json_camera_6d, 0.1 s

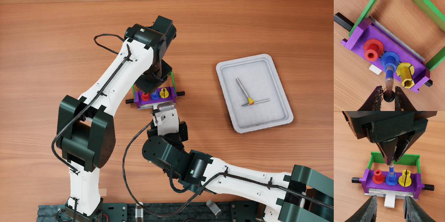R -16 7 786, -23 -70 67, 97 -24 8, 24. L -40 -74 849, 2 32 95, 71 -67 22, 10. Camera 892, -2 -33 -95
{"right": {"position": [-0.016, 0.007, 0.786], "rotation": [-0.103, -0.669, -0.736, 0.968, -0.237, 0.079], "gripper": 0.024}, "left": {"position": [-0.040, -0.074, 0.849], "rotation": [-0.706, -0.666, 0.240, 0.708, -0.672, 0.217], "gripper": 0.010}}

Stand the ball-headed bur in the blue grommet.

{"right": {"position": [-0.016, 0.007, 0.786], "rotation": [-0.103, -0.669, -0.736, 0.968, -0.236, 0.079], "gripper": 0.023}, "left": {"position": [-0.040, -0.074, 0.850], "rotation": [-0.699, -0.673, 0.243, 0.715, -0.665, 0.215], "gripper": 0.007}}
